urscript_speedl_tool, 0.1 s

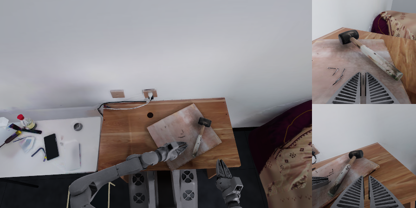R 365 1213 259, -3 37 93, 95 29 -8, 11. L 174 1268 378, 73 54 42, 49 1 -87, 10. Camera 1302, -1 88 47, 100 1 0

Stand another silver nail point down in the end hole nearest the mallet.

speedl(in_tool([0.000, 0.000, 0.000, 0.00, 0.00, 0.00]), a=5) # right
rq_move(230) # right
speedl(in_tool([-0.015, 0.001, 0.011, 0.00, 0.00, 0.00]), a=5) # left
rq_move(230) # left
